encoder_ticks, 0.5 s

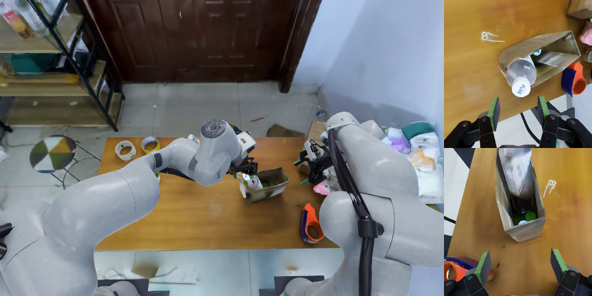R joints 29 15 -49 -126 44 103 -137, 452 -363 162, -17 63 -76, 99 10 -14, 88. L joints -16 10 -30 -118 -13 139 -25, 417 -125 244, 0 -32 -95, -18 -93 31, 59. Camera 64 -24 1108, 48 -2 -88, -2 -100 2
2376,2222,1492,609,2545,3217,486,88,1868,2158,1706,705,1901,3626,1762,59

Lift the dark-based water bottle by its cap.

2312,2303,1548,651,2622,3159,317,88,1860,2171,1708,721,1924,3630,1742,58
